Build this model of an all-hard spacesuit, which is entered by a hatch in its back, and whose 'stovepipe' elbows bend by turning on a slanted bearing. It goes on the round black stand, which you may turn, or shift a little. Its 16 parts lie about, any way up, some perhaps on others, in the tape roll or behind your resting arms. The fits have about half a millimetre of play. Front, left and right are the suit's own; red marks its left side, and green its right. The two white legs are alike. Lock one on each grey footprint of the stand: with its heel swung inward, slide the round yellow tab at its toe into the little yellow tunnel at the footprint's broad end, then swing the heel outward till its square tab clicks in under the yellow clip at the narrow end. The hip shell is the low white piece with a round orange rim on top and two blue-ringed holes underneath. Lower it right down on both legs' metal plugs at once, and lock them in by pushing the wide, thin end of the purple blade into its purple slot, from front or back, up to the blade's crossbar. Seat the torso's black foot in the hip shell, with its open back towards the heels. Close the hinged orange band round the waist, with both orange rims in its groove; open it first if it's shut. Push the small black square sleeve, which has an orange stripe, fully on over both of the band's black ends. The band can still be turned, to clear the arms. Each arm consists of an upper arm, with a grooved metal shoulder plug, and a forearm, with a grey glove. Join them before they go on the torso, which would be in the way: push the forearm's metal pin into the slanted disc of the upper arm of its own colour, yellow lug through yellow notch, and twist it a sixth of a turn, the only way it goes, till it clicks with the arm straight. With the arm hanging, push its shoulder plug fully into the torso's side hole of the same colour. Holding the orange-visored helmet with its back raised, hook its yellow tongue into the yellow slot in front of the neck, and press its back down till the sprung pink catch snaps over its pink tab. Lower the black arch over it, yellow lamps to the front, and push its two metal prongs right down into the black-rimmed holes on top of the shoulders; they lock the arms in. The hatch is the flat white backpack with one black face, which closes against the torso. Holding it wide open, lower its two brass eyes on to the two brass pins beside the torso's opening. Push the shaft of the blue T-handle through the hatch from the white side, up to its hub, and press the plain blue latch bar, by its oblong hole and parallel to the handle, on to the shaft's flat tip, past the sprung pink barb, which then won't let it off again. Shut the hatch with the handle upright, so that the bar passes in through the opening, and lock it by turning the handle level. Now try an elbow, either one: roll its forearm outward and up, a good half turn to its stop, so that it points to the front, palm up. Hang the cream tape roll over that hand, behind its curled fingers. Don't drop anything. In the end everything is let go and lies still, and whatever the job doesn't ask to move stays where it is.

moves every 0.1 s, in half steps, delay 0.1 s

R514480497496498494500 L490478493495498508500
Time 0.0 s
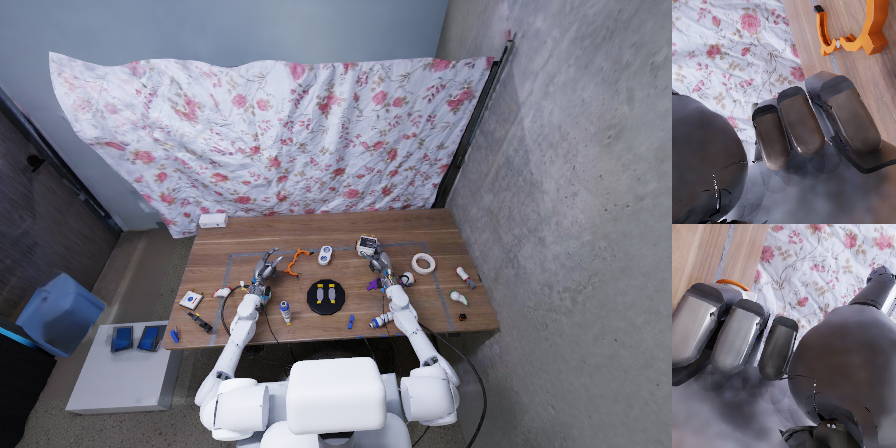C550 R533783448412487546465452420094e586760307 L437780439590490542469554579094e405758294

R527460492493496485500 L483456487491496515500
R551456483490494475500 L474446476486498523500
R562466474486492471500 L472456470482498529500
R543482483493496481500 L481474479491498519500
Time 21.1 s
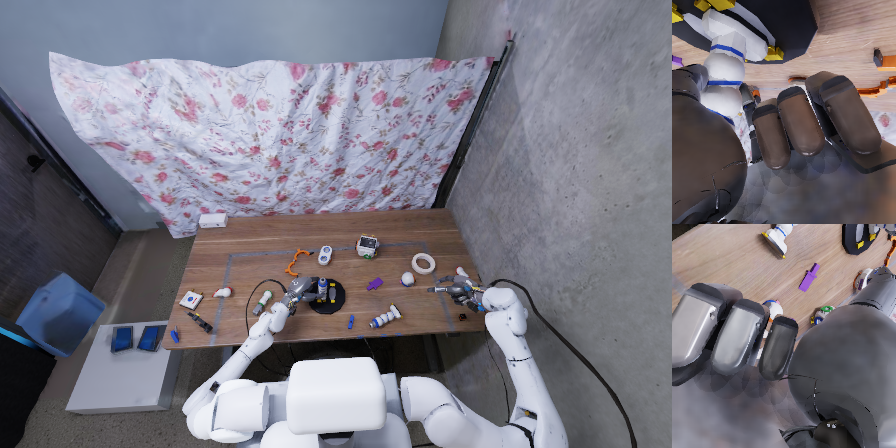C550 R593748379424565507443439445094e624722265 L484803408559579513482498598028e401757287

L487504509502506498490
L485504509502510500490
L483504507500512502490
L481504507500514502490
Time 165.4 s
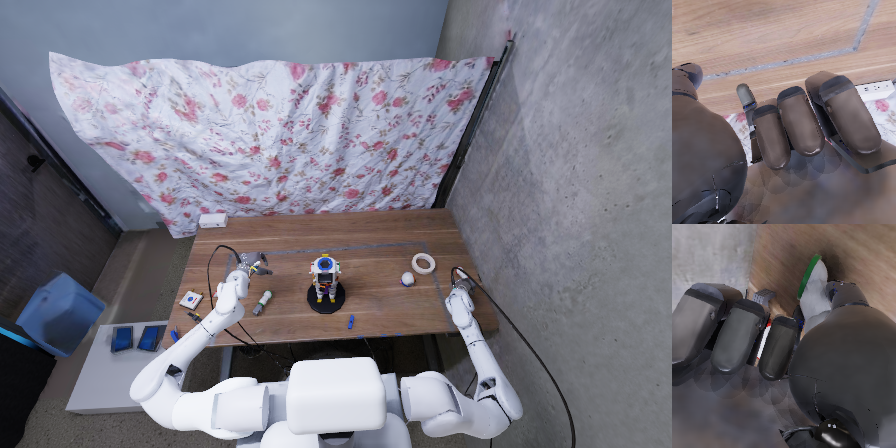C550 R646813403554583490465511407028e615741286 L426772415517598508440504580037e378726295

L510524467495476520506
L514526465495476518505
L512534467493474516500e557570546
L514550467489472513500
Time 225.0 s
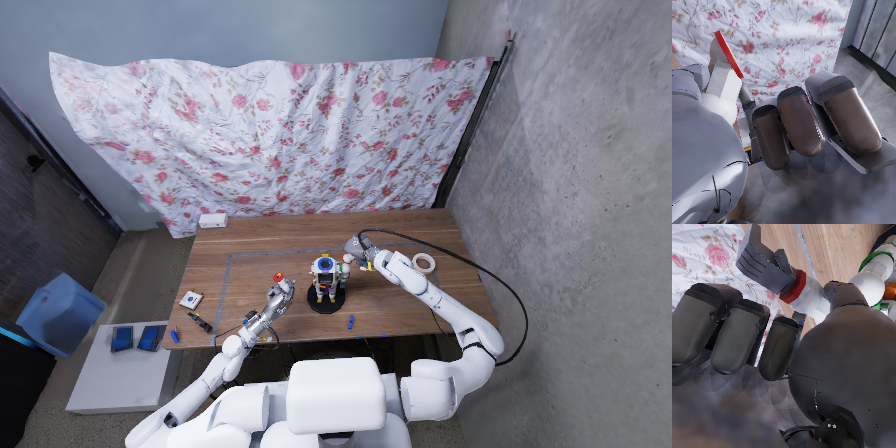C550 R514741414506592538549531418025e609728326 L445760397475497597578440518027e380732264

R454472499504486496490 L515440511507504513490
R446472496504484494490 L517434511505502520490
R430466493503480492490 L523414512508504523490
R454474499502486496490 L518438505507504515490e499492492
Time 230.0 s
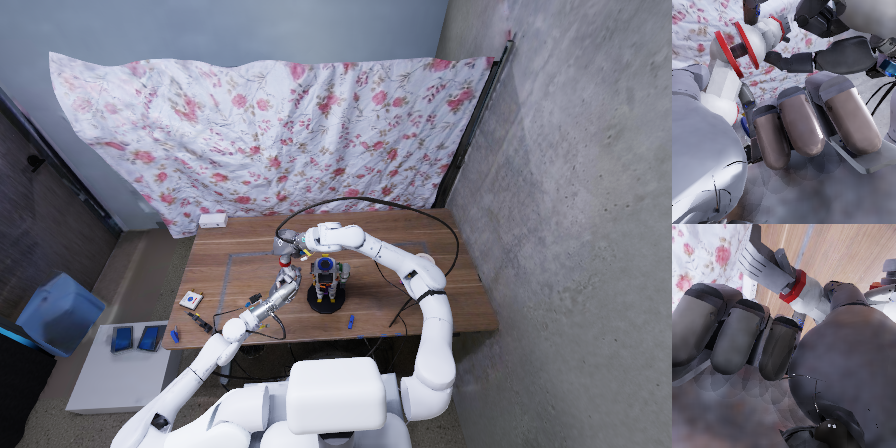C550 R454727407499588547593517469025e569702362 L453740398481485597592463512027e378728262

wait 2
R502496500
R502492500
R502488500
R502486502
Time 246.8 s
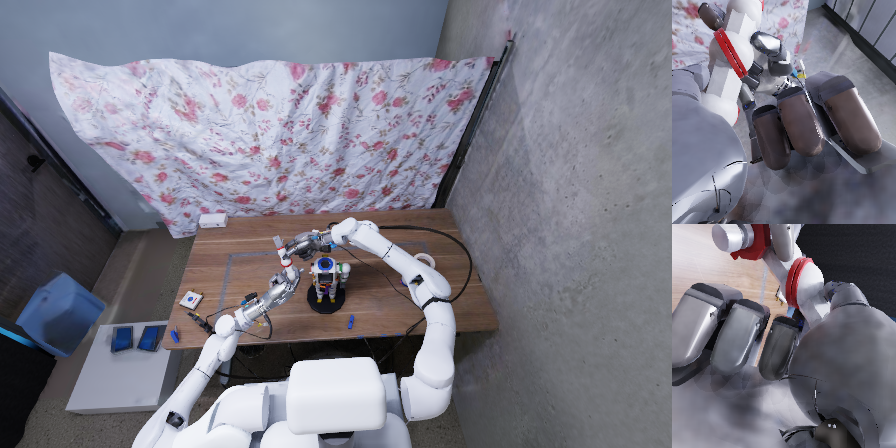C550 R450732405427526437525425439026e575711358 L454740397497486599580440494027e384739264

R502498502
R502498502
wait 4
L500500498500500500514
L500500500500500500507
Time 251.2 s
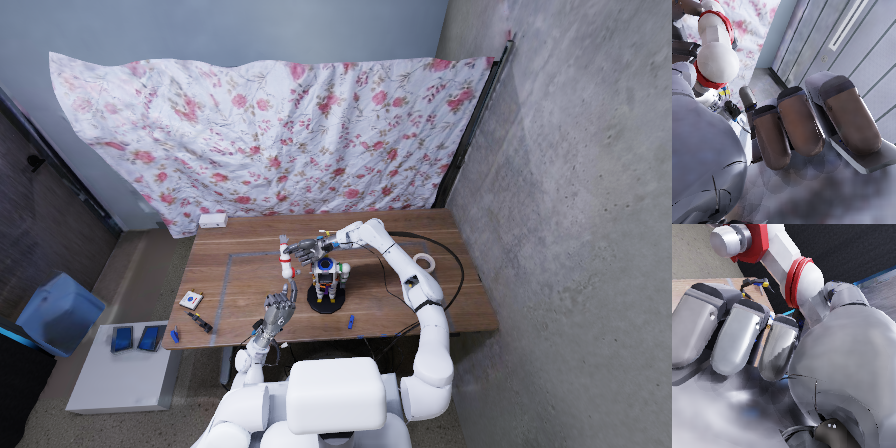C550 R451730407415482450527405488026e570716358 L454735381479485597538408494045e405754247

R500508500494504502490 L499498516e490504523
R500506500494502502490 L503500514500502498500
R500504498494502504490e508496501 L501498516
R498504498494502504490e512496499 L501498516500500498500
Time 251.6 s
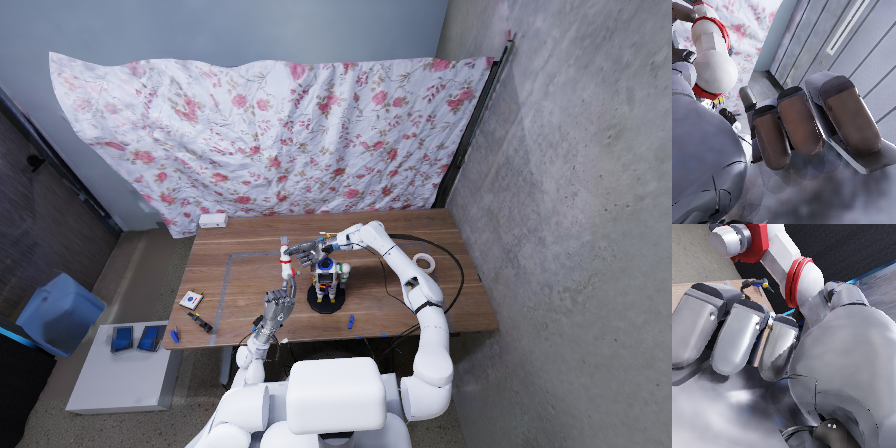C550 R450730406415477453530405493026e570717357 L453735384478485596536407493045e404755250

R504510502 L501498510
R502502502 L502500504
R502498504
R502498504
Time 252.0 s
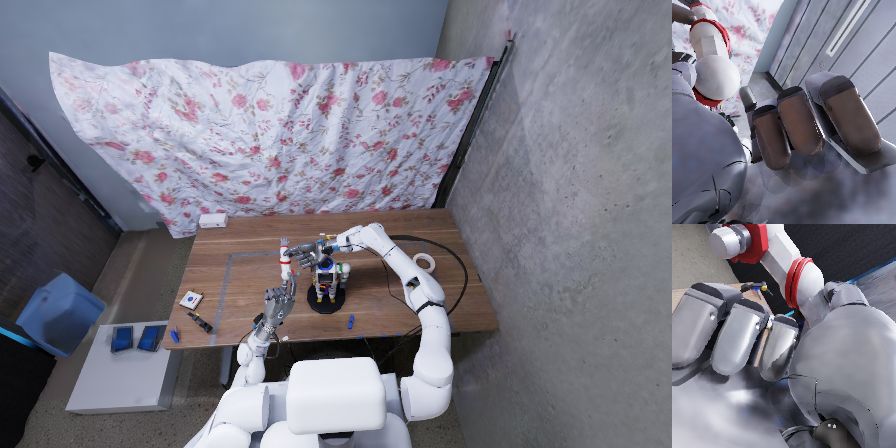C550 R451732406414477453529405493026e571717357 L453735385478485596536407493045e404756252

R502498504
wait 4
L497498516
L494496530
L494492530502498500500
L494494524
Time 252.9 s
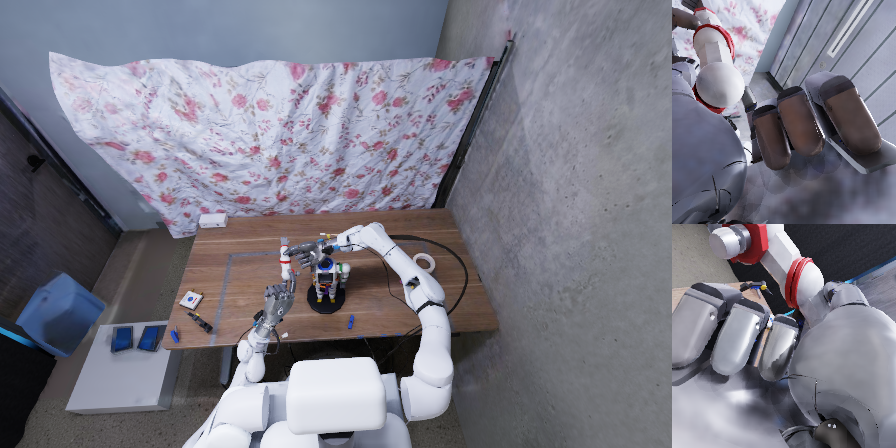C550 R451732406414477453529405493026e571717357 L452734389478484596536407493045e404757255

L497496520
L495496518
L495496514
L497498512
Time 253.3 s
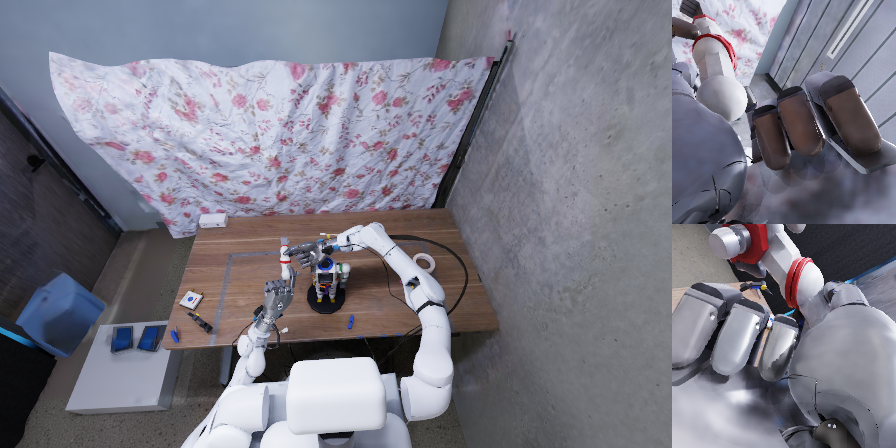C550 R451732406414477453529405493026e571717357 L452733393478484596536407493045e405758258

L497498514
L501500510500500500486
L503500508500500500486
L504502504500500500485
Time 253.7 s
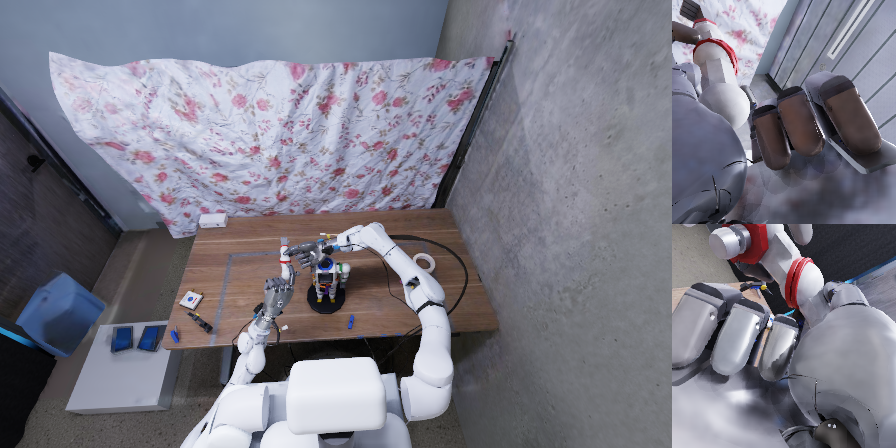C550 R451732406414477453529405493026e571717357 L452733394478484596536407493032e405758259

L502500502500498500491
L502500500500498500475
L500498500500500500475e492496505
L500498500500500500475e490496505
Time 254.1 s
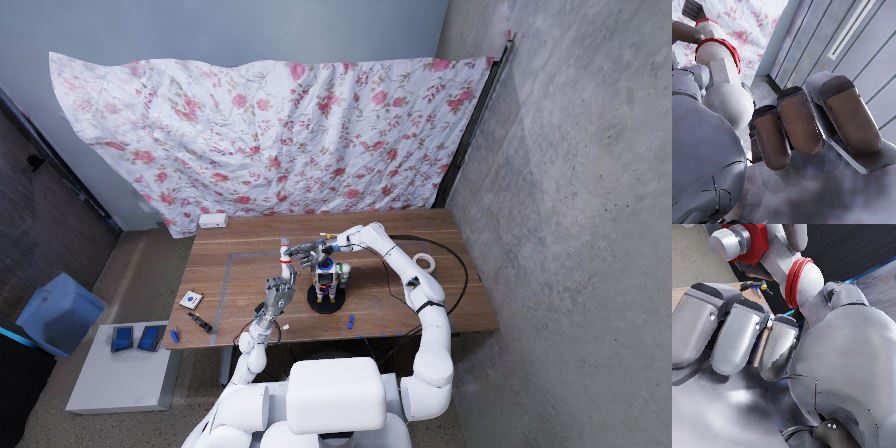C550 R451732406414478453529405493026e571717357 L452734395477484596535407493027e405759260

hold
hold
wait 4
R500500500500500500514
R500500500500500500507
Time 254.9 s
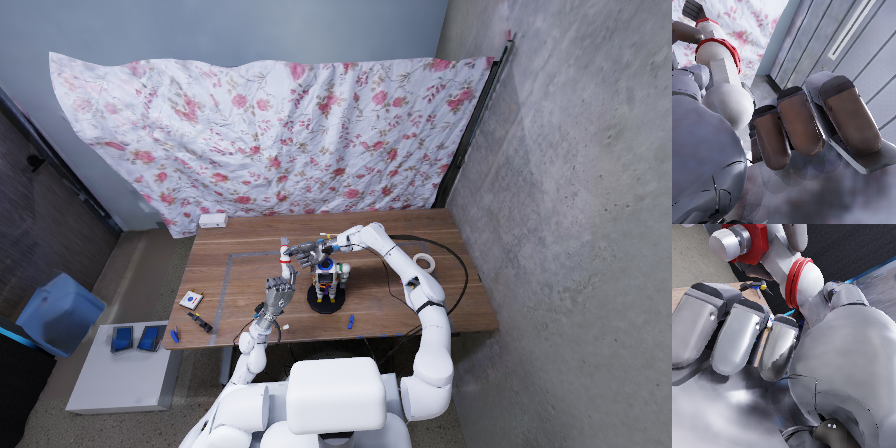C550 R451732406414477453529405493028e572717357 L452733395477484596536407493027e404758260

R504502498500500500519
R508502497500500500515
R520498503500500500507
R527498512
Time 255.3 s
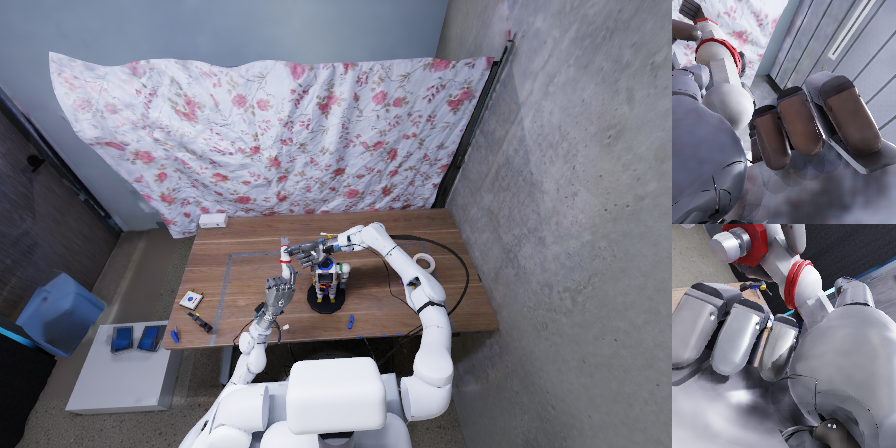C550 R452731406415477453530405493042e573716357 L452733395477484596536407493027e404758260

R529496516e520476503
R527494518e520474503
R525496518
R515496513 L498504500
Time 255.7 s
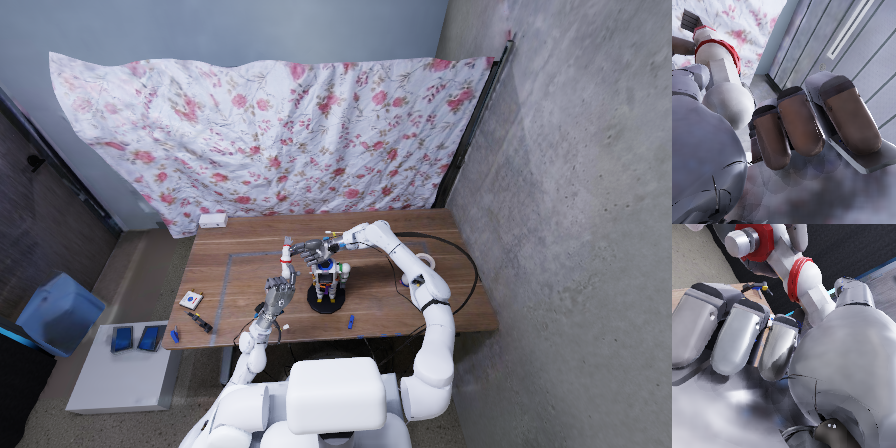C550 R457730409415477453529405493042e575713358 L452733395477484596536407493027e404758260

R509496509 L500504500
R510496507
R513496511
R515494511
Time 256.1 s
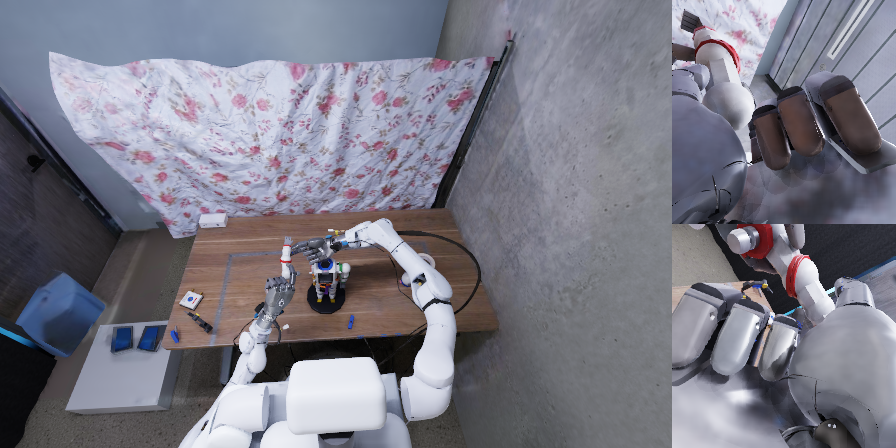C550 R459729410415477453529405493042e576712358 L452733395477484596536407493027e404758260

R515496511
R510498507e510486501
R504504502e508488501
R504508502
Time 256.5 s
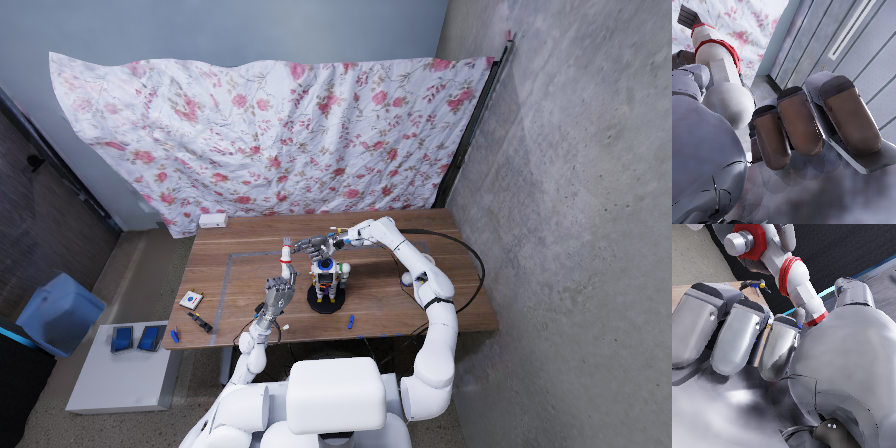C550 R461728411415477453530405493042e577710358 L452734395477484596536407493027e404758260

R502506500
hold
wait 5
R525498510502500498500 L498508506486500495490
R553494520506500498500 L497520510471498490490
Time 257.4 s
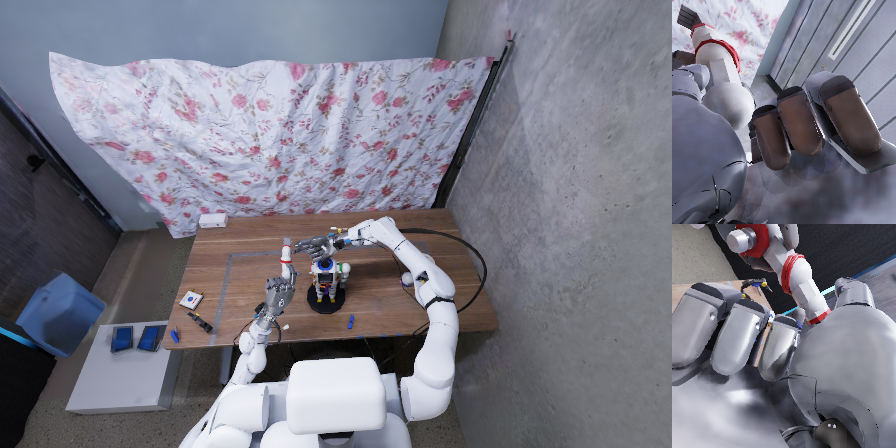C550 R462729411415478453529405492042e579709358 L452734396477489597534406497027e403757259

R571498521510502497500 L498520506470498492490
R573504517512504495500 L500514502474500494490
R564506508512502495500 L498512504478500495490
R564510506512500495500 L498510504478500495490
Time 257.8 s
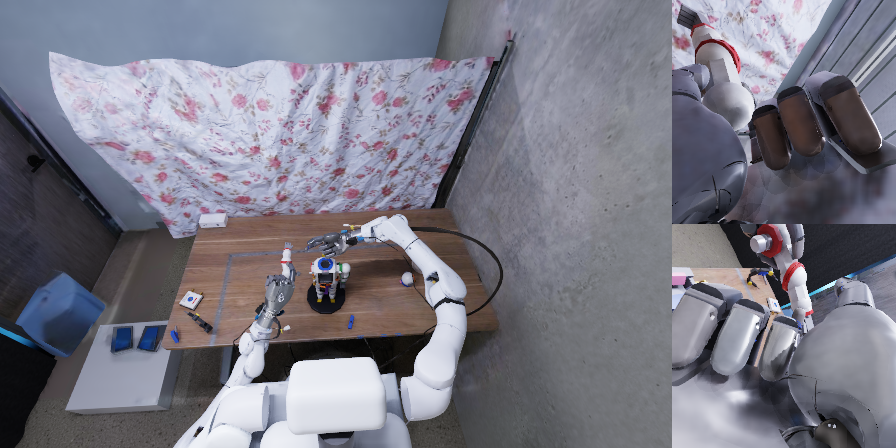C550 R477729416413485453526405484042e587707355 L452739397476510596528405517027e400754256

R566516502514500495500 L498512504478498495490
R570520505514502495500 L498510504478498495490
R570524503514500495500 L500514506478500495490
R570530503512500495500 L500512506478500495490
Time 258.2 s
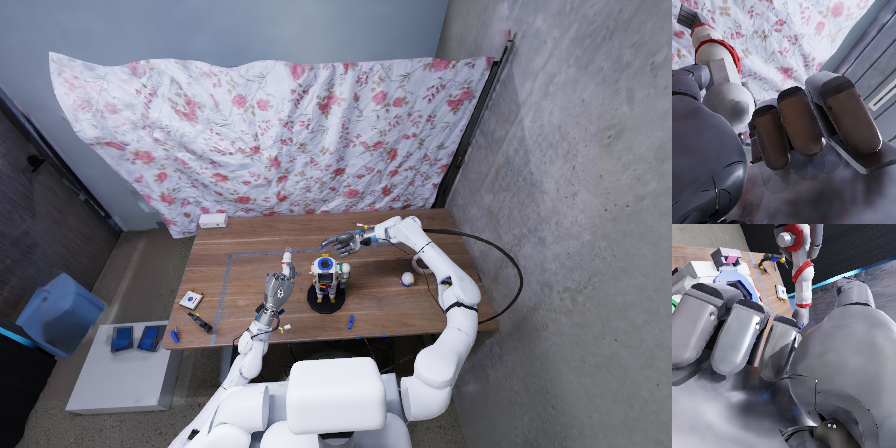C550 R490732417413494452522406473042e596706350 L452742399475527593523408533027e397751255

R568530503512502495500 L498512506478500495490
R540520501506502496500 L498504502488500497490
R540520499506500498500 L498504504488498497490
R550526499510498497500 L497514508480498495490
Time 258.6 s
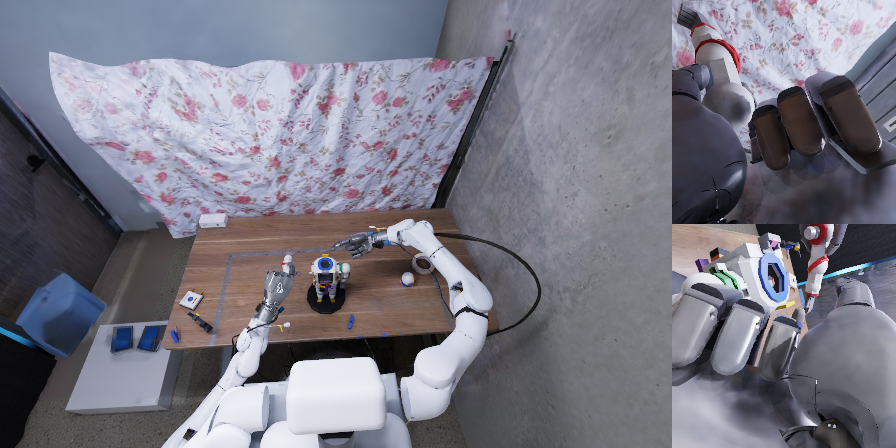C550 R501736418412499452520408466042e602706345 L451745399476540588519413545027e395749256

R568536505510502495500 L497512508478500495490
R540522499506500498500 L498500506490500499490
R538524499506500496500 L497498508490500499490
R550530501510500497500 L497510510482498495490
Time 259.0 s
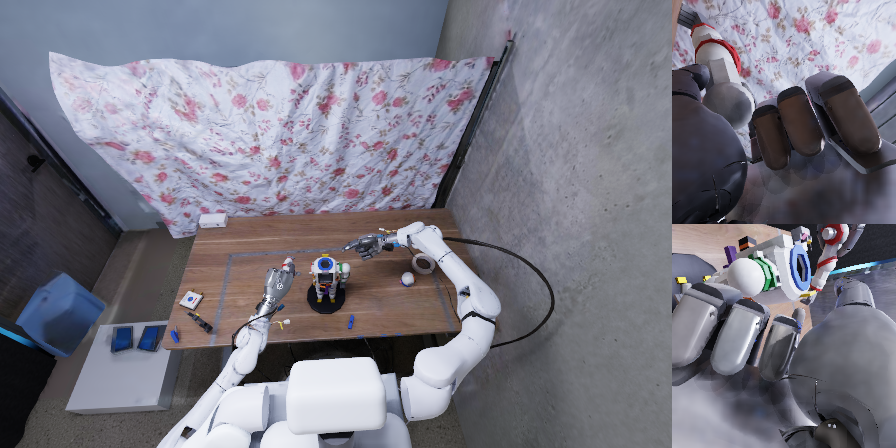C550 R511741419412505452517410459042e607706341 L451749400478553582515419556027e393748257

R566538504510502495500 L495508510480498495490
R540528501 L498500506488500497490
R540528501506502498500 L495498508490500499490
R550534501510500497500 L495508510482500495490
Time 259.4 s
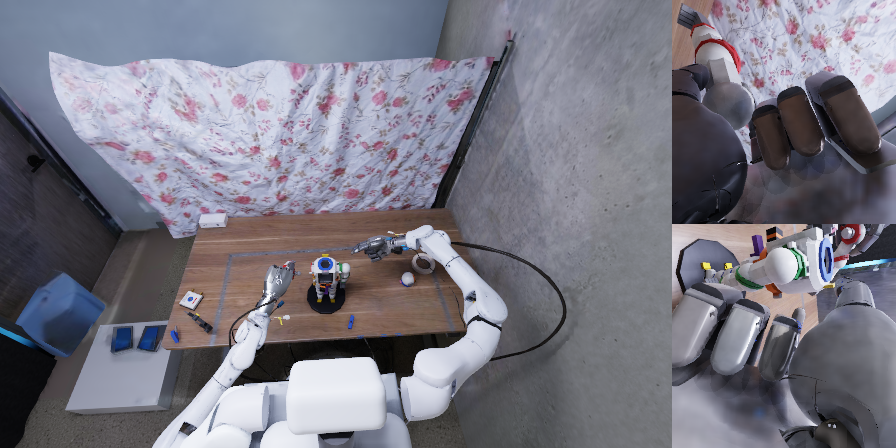C550 R520746420412511454515413452042e610707337 L451751402479563574512426566027e391748260

R566546504510502495500 L495510512480498495490
R538528503 L495498510490498499490
R536532500504502498500 L497498510490500497490
R546540501510500497500 L497508510482500495490
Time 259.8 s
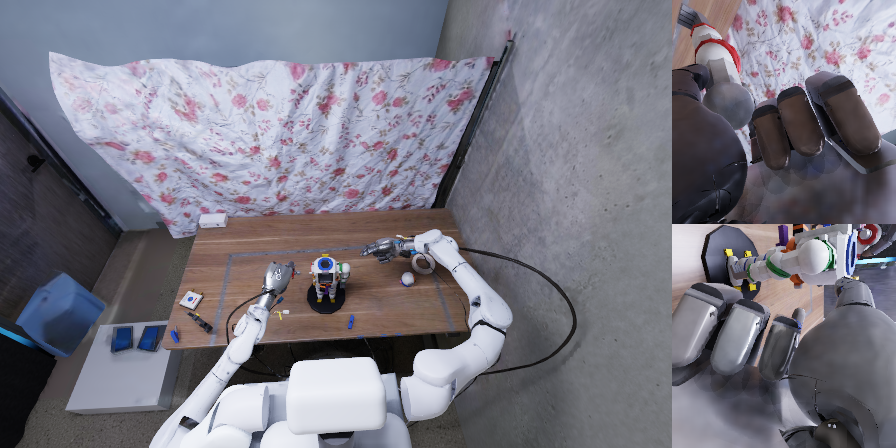C550 R530752421412516455512416446042e612708334 L451754403482573566509435575027e390747264

R562552504510502495500 L493510514478498495490
R538534501 L491500511488498499490
R536534500506502496500 L491500513488498499490
R548540501512500497500 L493514512478498495490
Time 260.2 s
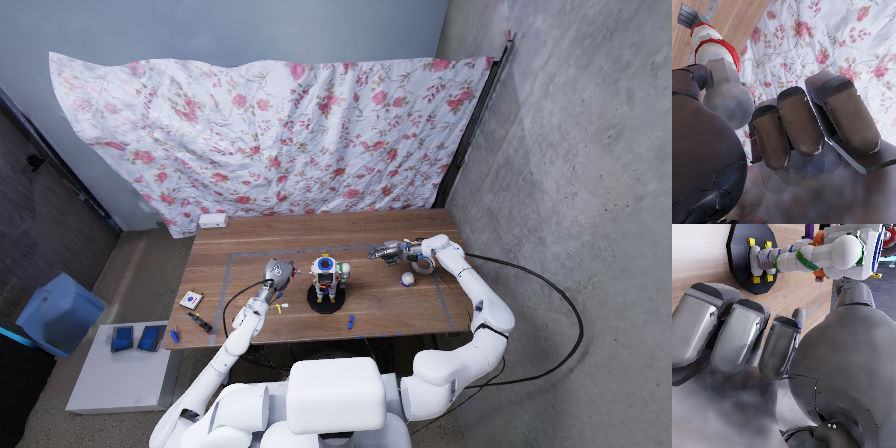C550 R538759422413522457510420440042e614710331 L451757404484582555506445584027e389747270

R548540501508502497500 L493510514482498495490
R546536501506502496500 L493510516478498495490
R546532501508500497500 L495518516468498492490
R534522502 L493514522468498492490
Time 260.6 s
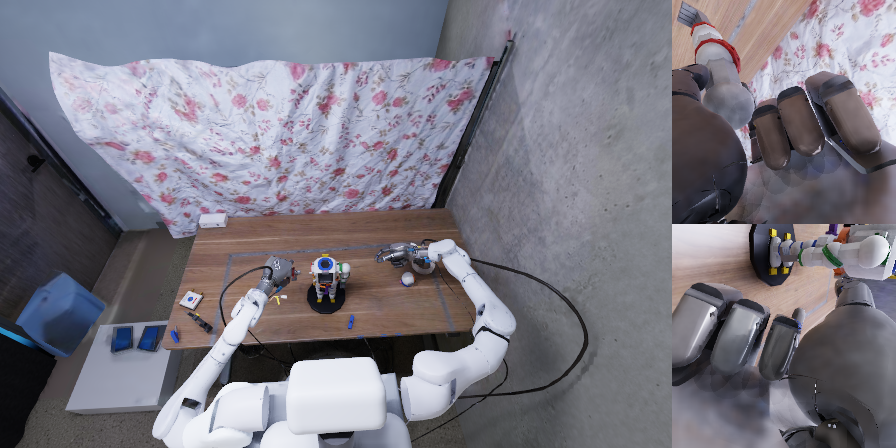C550 R548765423413528459507425434042e615711330 L450762405489592537502463593027e389747278

R512512499 L495512522470498492490
Re500512494 L505514520468498492490
Re500512494 L515512521471498490490
R496500498 L511502519482498493490
